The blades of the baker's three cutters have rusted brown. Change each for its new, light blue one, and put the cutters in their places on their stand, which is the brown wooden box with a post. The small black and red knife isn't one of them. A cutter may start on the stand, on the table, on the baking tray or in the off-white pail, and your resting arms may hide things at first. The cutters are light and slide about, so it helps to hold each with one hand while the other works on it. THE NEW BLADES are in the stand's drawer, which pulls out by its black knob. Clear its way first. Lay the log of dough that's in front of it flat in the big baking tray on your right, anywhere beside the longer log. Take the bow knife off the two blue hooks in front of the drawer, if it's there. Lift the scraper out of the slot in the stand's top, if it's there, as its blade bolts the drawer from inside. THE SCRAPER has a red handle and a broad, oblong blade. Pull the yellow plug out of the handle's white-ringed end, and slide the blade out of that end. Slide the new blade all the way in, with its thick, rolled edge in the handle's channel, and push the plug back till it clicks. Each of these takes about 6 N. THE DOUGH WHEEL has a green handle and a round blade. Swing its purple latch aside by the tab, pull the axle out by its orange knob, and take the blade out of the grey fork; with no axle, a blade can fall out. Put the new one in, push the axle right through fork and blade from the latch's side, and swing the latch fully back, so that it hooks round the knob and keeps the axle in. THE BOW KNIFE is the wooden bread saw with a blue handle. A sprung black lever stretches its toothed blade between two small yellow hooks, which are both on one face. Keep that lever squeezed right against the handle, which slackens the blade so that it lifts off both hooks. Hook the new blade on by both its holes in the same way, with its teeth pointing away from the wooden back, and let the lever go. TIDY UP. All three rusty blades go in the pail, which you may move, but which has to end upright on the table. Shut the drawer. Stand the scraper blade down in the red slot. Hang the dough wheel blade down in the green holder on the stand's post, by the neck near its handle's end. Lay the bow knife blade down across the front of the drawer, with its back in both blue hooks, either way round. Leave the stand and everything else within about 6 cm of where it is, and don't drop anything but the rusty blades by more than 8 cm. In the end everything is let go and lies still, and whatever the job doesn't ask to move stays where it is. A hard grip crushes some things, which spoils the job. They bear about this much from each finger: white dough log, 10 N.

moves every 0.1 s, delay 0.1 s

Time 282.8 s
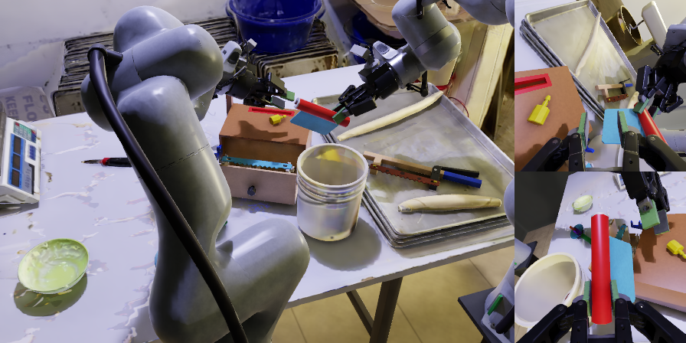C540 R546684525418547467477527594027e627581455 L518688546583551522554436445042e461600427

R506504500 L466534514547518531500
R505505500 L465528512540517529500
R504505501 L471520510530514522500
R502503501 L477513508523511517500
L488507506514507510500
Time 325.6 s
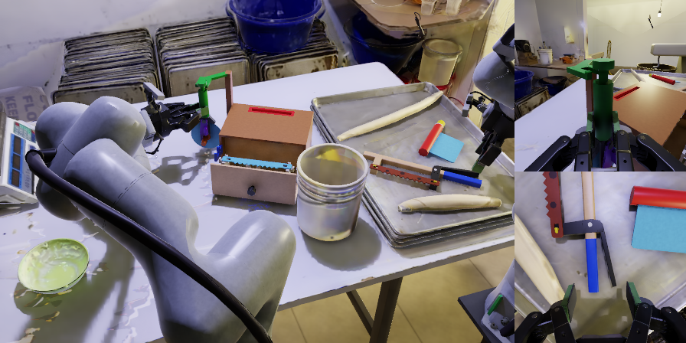C540 R641716519474596511540500592070e643572431 L463700561582499558558495418025e431636424

L502501512
L503501513
L504502513
L504502513
L504502512
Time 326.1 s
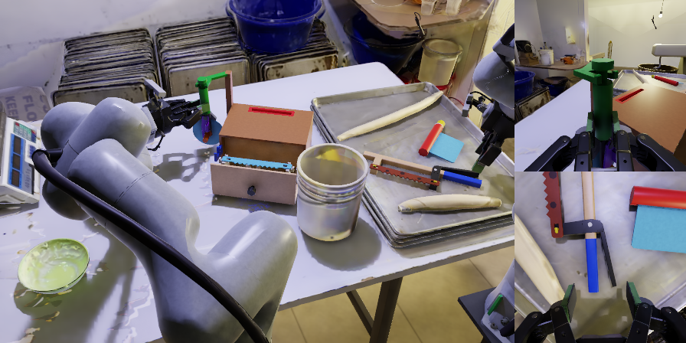C540 R641716519474596511540500592070e643572431 L464699565581499558558495419025e433638426

L503502511
L502502508
L502502504
L501503502
L501503501
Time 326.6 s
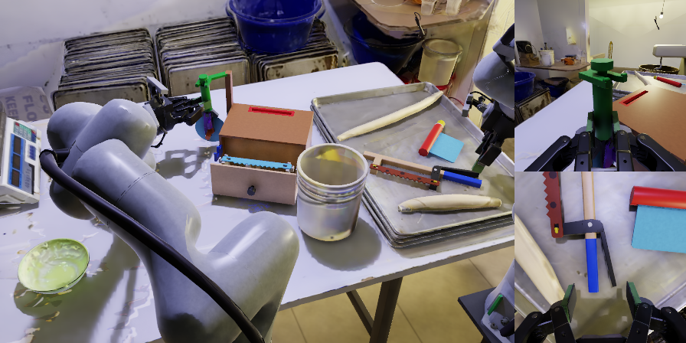C540 R641716519474596511540500592070e643572431 L464699568581498558558495419025e434640428

L501503501
L501503501
L501503501
L501503501
L501503501
L500503501
L501502501
hold
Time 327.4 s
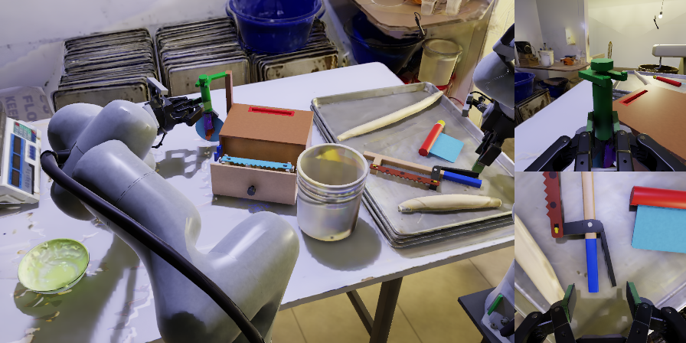C540 R641716519474596511540500592070e643572431 L464700568582498558557495418025e434641429

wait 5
L500501501
L500502501
hold
hold
hold
hold
L500501501499500501520
L500501501500500501520
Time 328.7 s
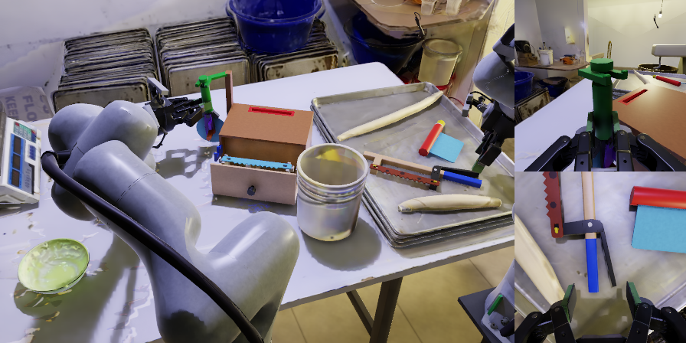C540 R641716519474596511540500592070e643572431 L465700568582498557557495418025e434641429

L499501500500500501520
L500500499500500500510
L499500496
L497500494
L497500494
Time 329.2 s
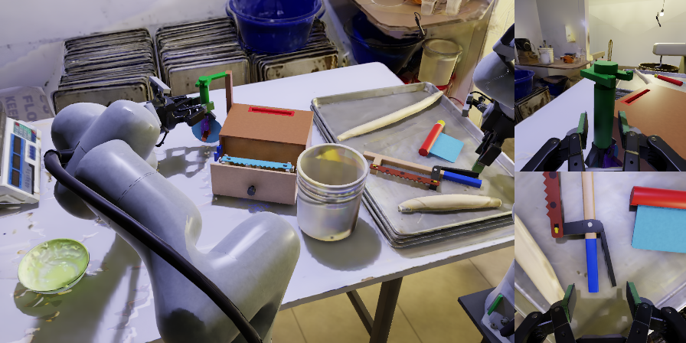C540 R641716519474596511540500592070e643572431 L465700570582500558558494419044e435642430

L497499494
L498498495
L500498495
L502498495
L503499496
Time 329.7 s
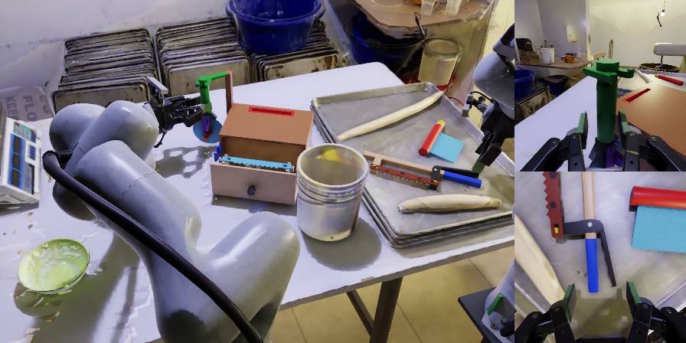C540 R641716519474596511540500592070e643572431 L464700569581499558558494419044e435642429

L503499497
L502499498
L501499499
hold
hold
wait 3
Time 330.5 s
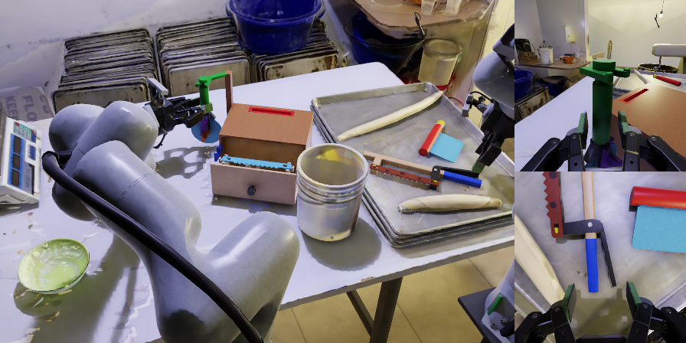C540 R641716519474596511540500592070e643572431 L464701568582499558557494418044e434642429

hold
hold
hold
hold
hold
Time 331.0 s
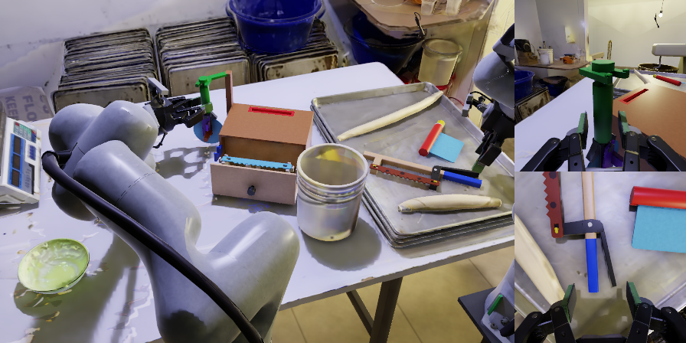C540 R641716519474596511540500592070e643572431 L464700568582499557557494418044e434642429

hold
hold
hold
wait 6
R499506501502499505500 L490500493
R498513502504499510500 L480500487
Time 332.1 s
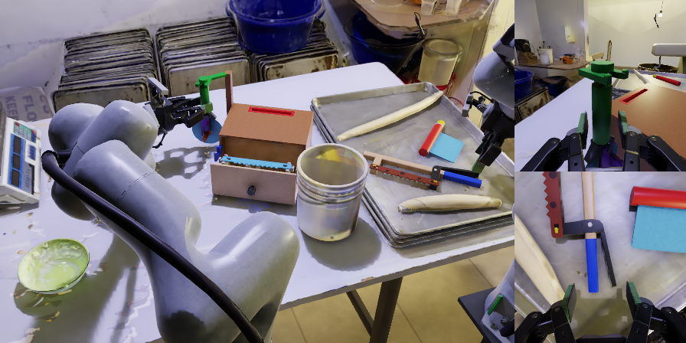C540 R641716519473596512540500591070e643572432 L464700568582499557557494418044e434641428

R498521503505498511500 L470501479
R501528504504498509500 L464500472
R501532507502498504500 L464501469
R499534509 L467501468
R500529509499498498500 L481500471495502502500
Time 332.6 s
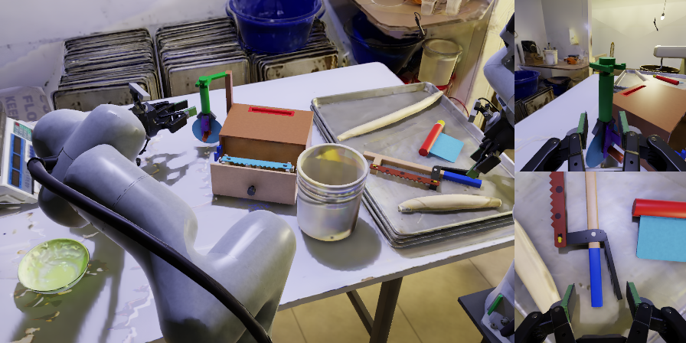C540 R638722519459590518541500591070e639573438 L450700560580497559559494420044e430639423

R499523507498497497500 L494499473491502502500
R500518506499498497500 L524492473478502503500
R500514505 L548486472467501503500
R500512504 L568479471459498504500
R500512503 L578473469455495505500
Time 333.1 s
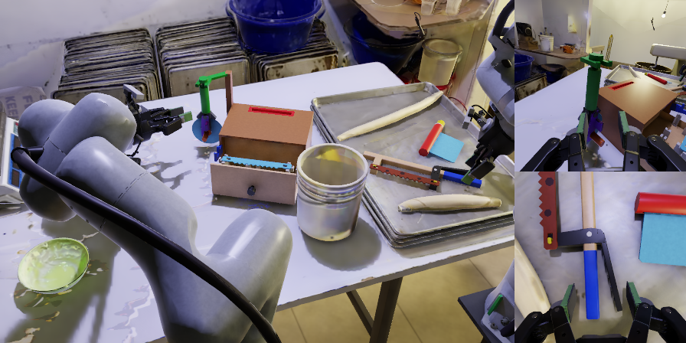C540 R637727520460590516540501592070e634576445 L454698553581507558558479421044e430628418

R501511502 L582471468454491506500
R502510502 L581472468455488507500
R503509502 L580473470457485507500
R503508502 L578472473460483506500
R503508502 L578472477462481506500
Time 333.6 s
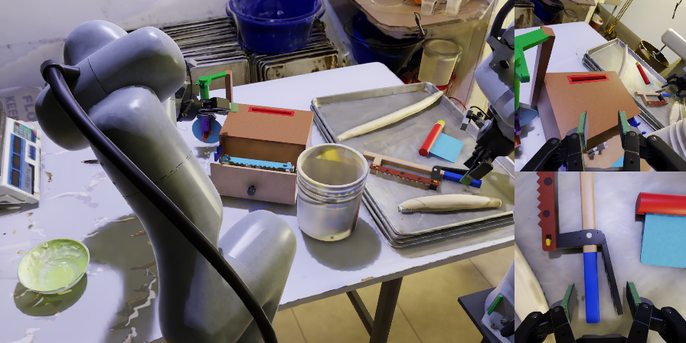C540 R636728521460590517540501592070e633577447 L489689541574546549567443453044e454593413

R503507501 L579471481464479506500
R502506501 L580473484467478506500
R501503501 L579476485469478507500
L556481491479484505500
R500499500500500500460 L553485493480484505500
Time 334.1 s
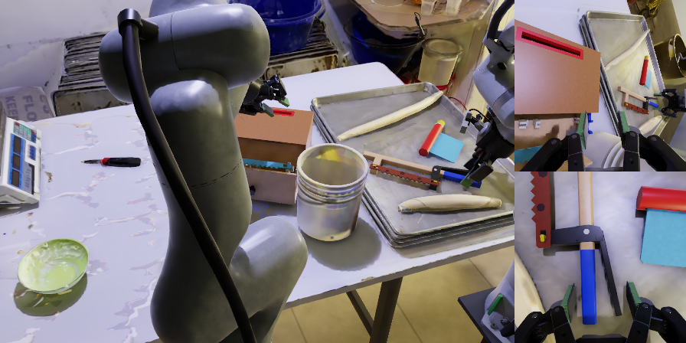C540 R637730521462591516539500592070e631578449 L520682533558571540578438498044e479579407

R499498500500500501460 L551490495480483505500
R500498499500500501460 L541492500484485504500
R500498499500500501460 L551492500485484504500
R501498500500500500464 L556493500484483505500
R501498500500500500468 L546492502488485504500
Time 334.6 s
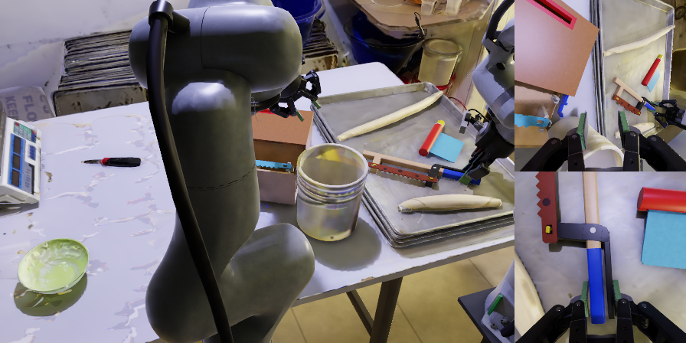C540 R637730521461591515538501592032e631578450 L536684528545584530580447527044e489577405

R501498500500500500468 L552493503488484504500
R501498500500500500468 L538493507492487502500
R501498500 L548498506489484504500
R501498500 L558507504486481506500
R501498500 L553508506488484504500
